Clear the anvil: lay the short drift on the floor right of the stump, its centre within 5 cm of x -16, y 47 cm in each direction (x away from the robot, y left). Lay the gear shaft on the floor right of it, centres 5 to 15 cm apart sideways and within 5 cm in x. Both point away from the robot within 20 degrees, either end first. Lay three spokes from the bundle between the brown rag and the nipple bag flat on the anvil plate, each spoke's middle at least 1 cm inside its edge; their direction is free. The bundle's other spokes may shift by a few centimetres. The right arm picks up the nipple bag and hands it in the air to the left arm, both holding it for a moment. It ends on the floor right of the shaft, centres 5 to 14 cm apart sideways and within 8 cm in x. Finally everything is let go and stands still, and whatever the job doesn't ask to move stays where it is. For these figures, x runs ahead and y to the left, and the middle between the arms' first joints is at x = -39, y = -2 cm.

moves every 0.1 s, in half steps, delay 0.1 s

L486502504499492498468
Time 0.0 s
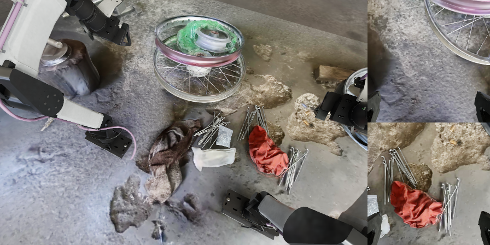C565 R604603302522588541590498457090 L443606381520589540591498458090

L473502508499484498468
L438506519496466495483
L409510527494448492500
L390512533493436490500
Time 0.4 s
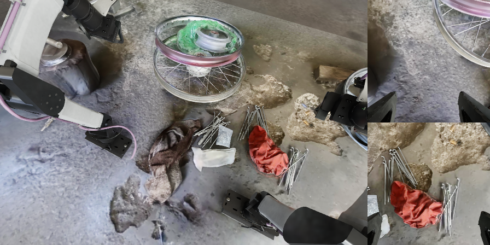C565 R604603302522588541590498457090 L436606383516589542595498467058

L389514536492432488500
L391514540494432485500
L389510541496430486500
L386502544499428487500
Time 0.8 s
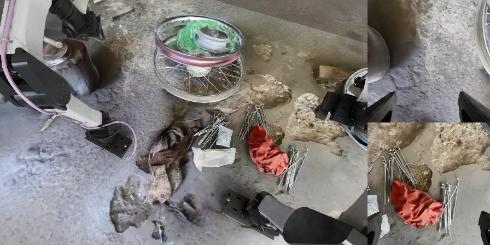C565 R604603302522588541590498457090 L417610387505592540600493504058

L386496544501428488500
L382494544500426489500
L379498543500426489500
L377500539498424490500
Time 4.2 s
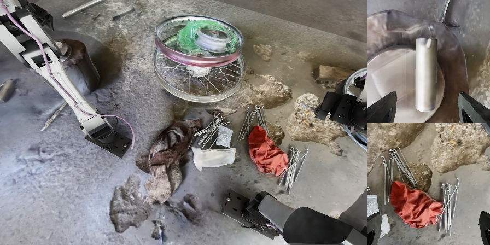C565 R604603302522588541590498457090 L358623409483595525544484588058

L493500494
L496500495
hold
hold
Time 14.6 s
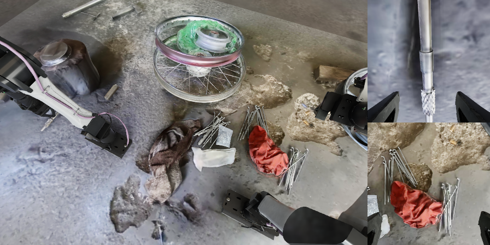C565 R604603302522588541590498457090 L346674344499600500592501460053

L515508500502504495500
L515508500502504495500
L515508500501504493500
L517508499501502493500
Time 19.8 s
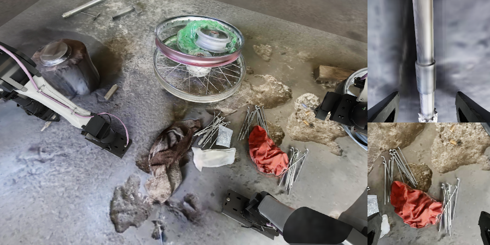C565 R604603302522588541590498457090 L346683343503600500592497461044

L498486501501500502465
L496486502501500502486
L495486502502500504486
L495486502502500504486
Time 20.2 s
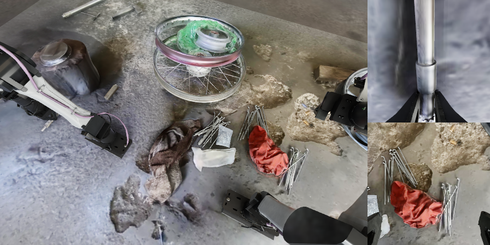C565 R604603302522588541590498457090 L347683342504600500592496461014

L495466502
L495446502
L509412500
L517378499503500507490
L561378495505502511490
L606396488504504509490
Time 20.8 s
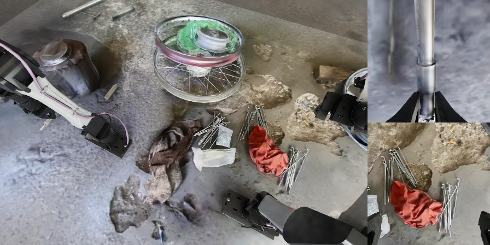C565 R604603302522588541590498457090 L350674341505600499592495461014

L650428484502506504490
L672450487
L665464508500502500490
L659472523
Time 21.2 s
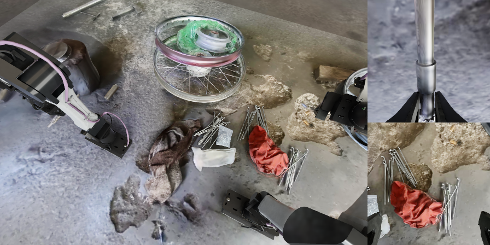C565 R604603302522588541590498457090 L372664339502600500590498456014

L654482546503496501490
L649490559503490501490
L642498573502482499490
L636502580503476501490
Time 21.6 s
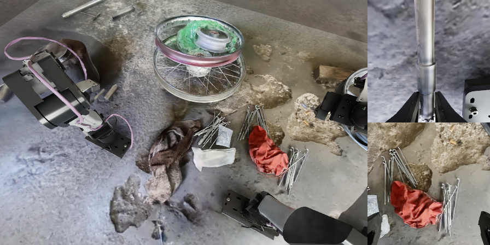C565 R604603302522588541590498457090 L398662347501600500585499447014

L632504586503470501490
L629506594505468502490
L608510596511468504490
L592512599517468503490
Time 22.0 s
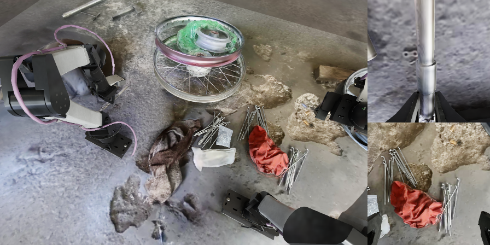C565 R604603302522588541590498457090 L421665356501600492584495446014

L556524576518472501490
L529536555518478501490
L512534541517484499490
L506532528513490501490
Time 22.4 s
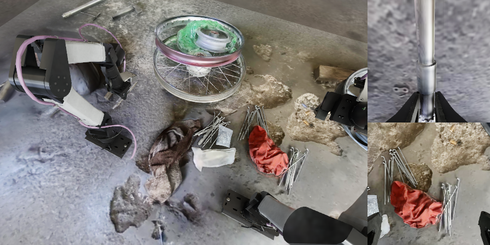C565 R604603302522588541590498457090 L429671363500600495589497454014

L506530524512496501490
L507528525513498501490
L506526524512498501490
L506522524511498500490
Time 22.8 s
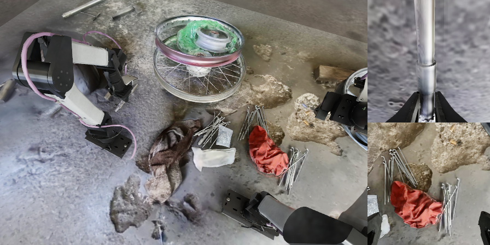C565 R604603302522588541590498457090 L429677364500600496590498456014

L506512524511498500490
L504506520509498500490
L503502516507498501490
L502500514507498501490
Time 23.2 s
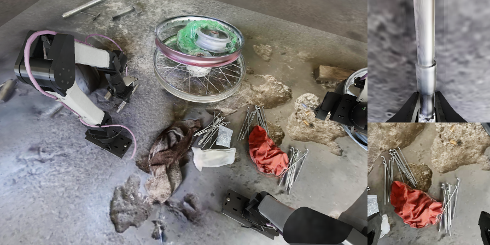C565 R604603302522588541590498457090 L430679365501600497590498457014

L502500514507498501490
L501498513507498501490
L501498513505498502490
L503498512505498502490
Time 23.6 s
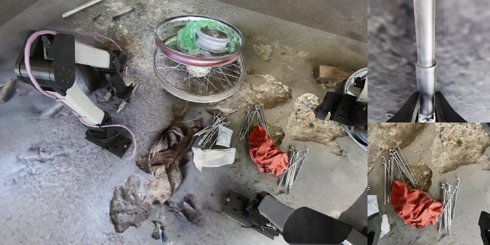C565 R604603302522588541590498457090 L430680365501600498590498457014

L503498512505498502490
L503498512505498502490
L501498513505498502490
L501498513505498502490
L501498513505500502490
L501498513505500502490
L500498511505500502490
L500498511505500502490
L500498511505500502490
L502498510
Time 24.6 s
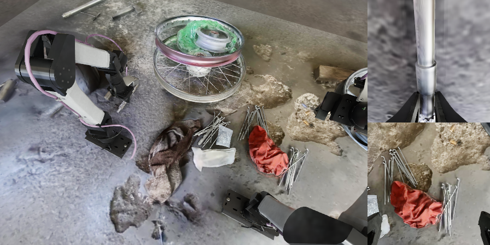C565 R604603302522588541590498457090 L430680365501600498590498457014

L501498508
L501498508
L500498509
L499498507
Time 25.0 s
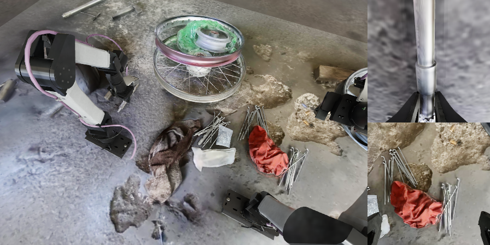C565 R604603302522588541590498457090 L430680366501600499590499457014

L499498507
L499498507
L499498507
L499498507503500503518
L499498507503500503518
L499498507503500503516
L496498506
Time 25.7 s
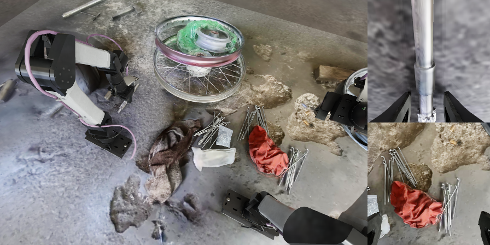C565 R604603302522588541590498457090 L431680366502600499590498457031

L497498503
L497498503
L499478503
L499460503
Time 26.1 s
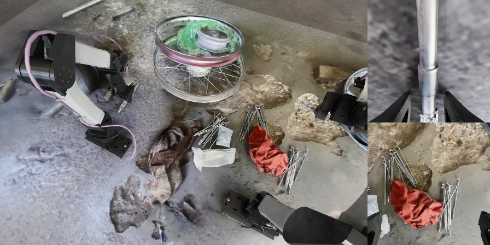C565 R604603302522588541590498457090 L430680366501600499590499457031

L510428498
L521400497
L556394473504500500484
L585400445498498501484
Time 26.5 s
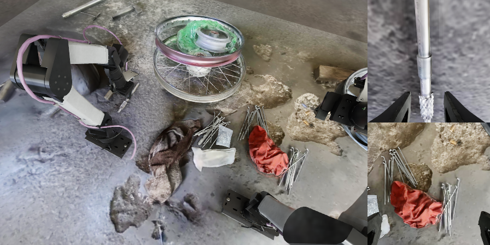C565 R604603302522588541590498457090 L433671367501600502590500456028

L608416419494494501490
L614424412492488501500
L619438414495478498500
L626446418496474495500
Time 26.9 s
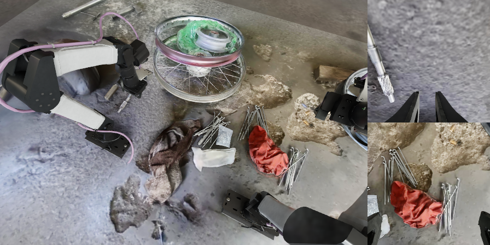C565 R604603302522588541590498457090 L452659357500600502586500449015

L633462421497468493500
L640478425496464491500
L646490429495462489500
L652494433495462485500
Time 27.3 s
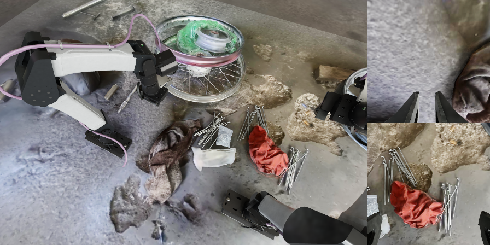C565 R604603302522588541590498457090 L474654343502600501589499454015

L660492438498464481500
L664492436497466479500
L664492436497466479500
L664494436497468479500
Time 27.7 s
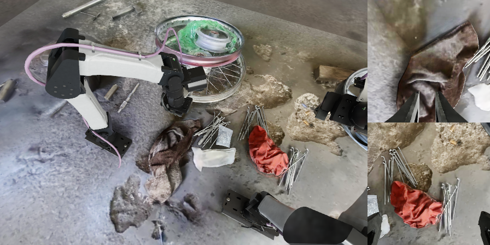C565 R604603302522588541590498457090 L498655331508600500593493464015

L658496437498470481500
L653500436497472484500
L624518449499476492500
L593536463500480500500
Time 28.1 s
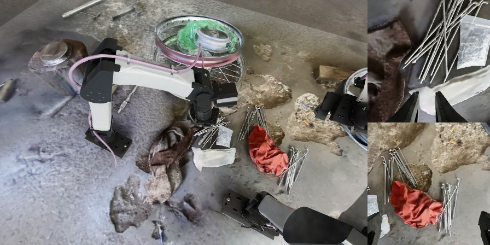C565 R604603302522588541590498457090 L523656319515599500595486474015

L550558480500484511500
L525570491503488516500
L507560497503492516500
L502546499504496514500
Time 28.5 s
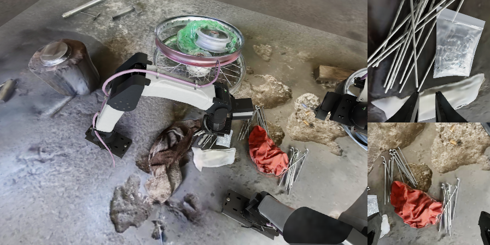C565 R604603302522588541590498457090 L532667315510599499598490481015

L503520501503498507500
L503502503
L503494503
L502494504
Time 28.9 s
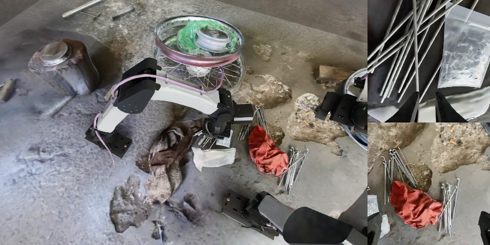C565 R604603302522588541590498457090 L532671314506600499598494482015

L502496504
L502496504
L502496504
L502496504
L502496504
L502496504
L502498504
hold
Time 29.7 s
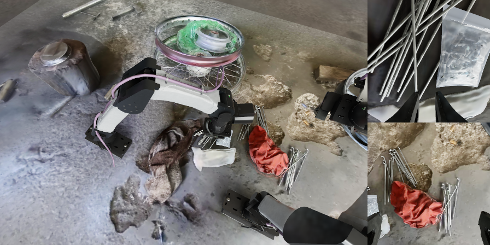C565 R604603302522588541590498457090 L533670315507600500598493482015

L498504501
L497502499
hold
hold
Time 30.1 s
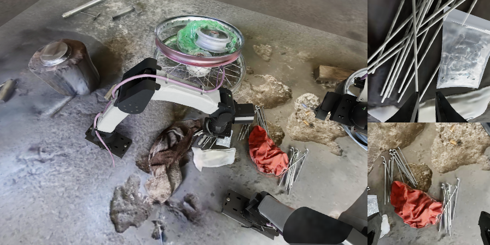C565 R604603302522588541590498457090 L532670315506600501598494482015

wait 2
L497504497
L492508492501502502500
L489512490
L486514489500504504500
L483516492
L485518496501502506500
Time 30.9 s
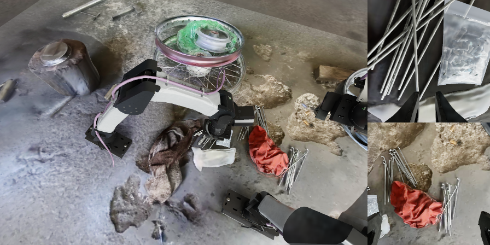C565 R604603302522588541590498457090 L532671313505600501598495481015

L484524498501502506500
L484524498501502506500
L483528501499500507500
L485530500500500509500
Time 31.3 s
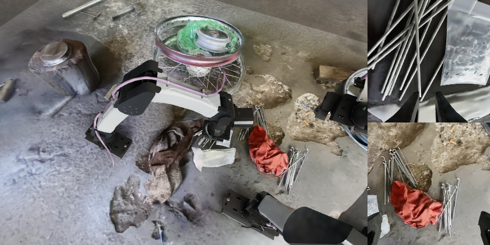C565 R604603302522588541590498457090 L531672313504600501598496480015

L487530499499500507500
L486530502499500507500
L487526501501500506500
L487524501501500506500
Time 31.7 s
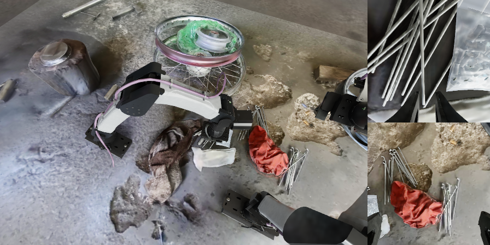C565 R604603302522588541590498457090 L530675313501600501598499480015

L485528500499500507500
L485528500499500507500
L485526500501500506500
L485528500499500507500
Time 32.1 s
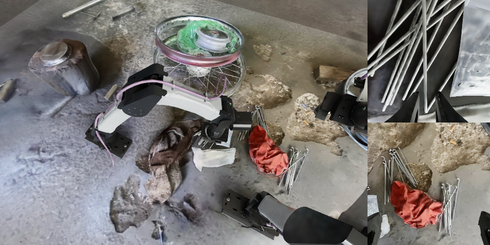C565 R604603302522588541590498457090 L529677313499600501598501480015

L485530500500500509500
L485528500499500507500
L485528500499500507500
L500500500500500500500
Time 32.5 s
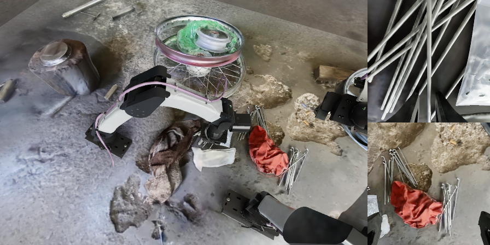C565 R604603302522588541590498457090 L529680313497600501598503480015

hold
hold
hold
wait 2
L500502500500500500495
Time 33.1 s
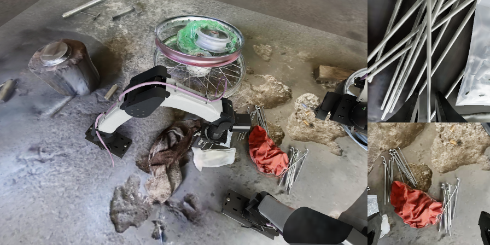C565 R604603302522588541590498457090 L529680313497600501598503480015

L500502500500500500495
L500500500500500500494
L500500500500500500495
L500502500500500500495
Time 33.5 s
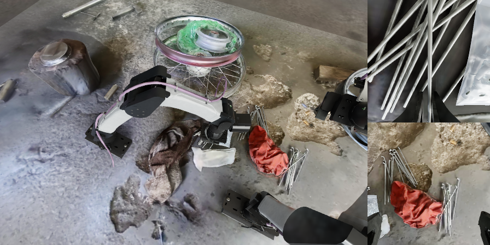C565 R604603302522588541590498457090 L529680313497600501598503480005

hold
hold
hold
L500502500500500500506
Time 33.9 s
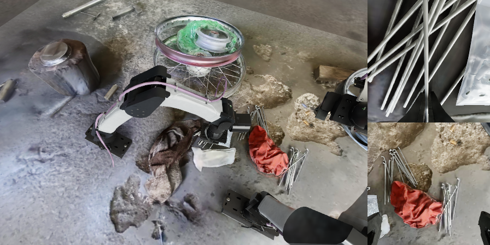C565 R604603302522588541590498457090 L529680313497600501598503480002

L500488500
L500472500
L498448501
L495428502
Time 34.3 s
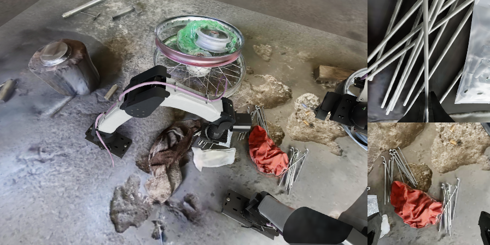C565 R604603302522588541590498457090 L529678313497600501598503480002

L480394509
L470360516500504500500
L434348544499516498500
L406352568499528494500
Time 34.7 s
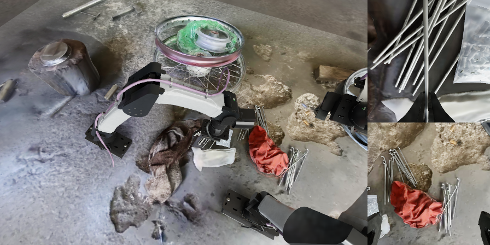C565 R604603302522588541590498457090 L528668313495600501598505479002

L368382596499538498500
L350414610501544502500
L349436609499552503500
L354442604500558500500
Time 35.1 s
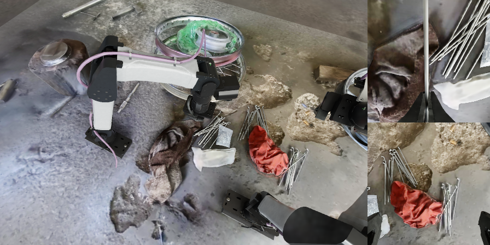C565 R604603302522588541590498457090 L510650327498600501594503466002

L357440601499562498500
L356440599498564496500
L351442593499562498500
L348446587499560498500
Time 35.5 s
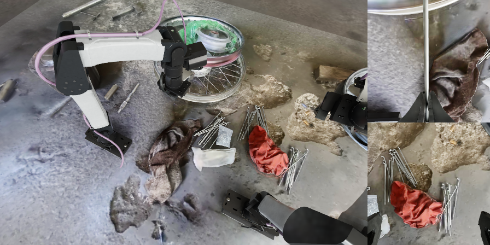C565 R604603302522588541590498457090 L488642346499600501585501447002

L344450578500558500500
L343452574500554500500
L339454567498550501500
L341456562498546501500
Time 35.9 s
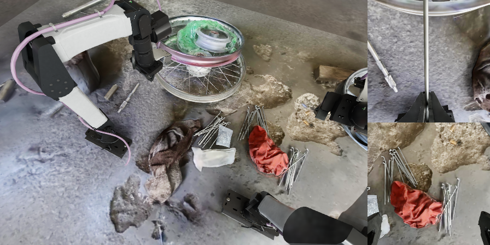C565 R604603302522588541590498457090 L464634363500600501575501433002

L342452557501542497500
L345446556507538495500
L345446551509532496500
L346450547509530496500
